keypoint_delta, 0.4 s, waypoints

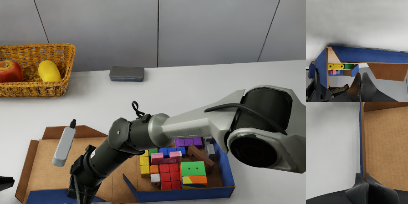R -189 605 265, -64 75 -16, -6 16 99, 2. L -336 604 283, 72 55 42, -50 0 86, 0. Camera 652, 0 75 66, 100 0 0

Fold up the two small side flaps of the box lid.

R521491501476477501475476492 L493498503498503500498503500
